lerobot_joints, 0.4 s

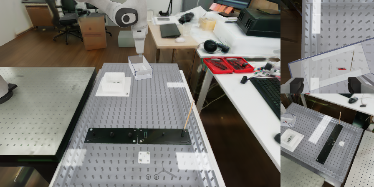R joints 35 58 4 -67 -5 127 71, 613 466 111, 4 2 -100, 24 -97 -1, 60. Camera 829 -373 504, -19 75 -63, 97 25 0
{"j1.pos": 34.7, "j2.pos": 57.6, "j3.pos": 4.0, "j4.pos": -67.4, "j5.pos": -4.6, "j6.pos": 127.4, "j7.pos": 70.5, "grip.pos": 77}

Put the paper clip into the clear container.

{"j1.pos": 34.0, "j2.pos": 48.3, "j3.pos": 4.3, "j4.pos": -78.9, "j5.pos": -3.9, "j6.pos": 126.7, "j7.pos": 70.6, "grip.pos": 77}
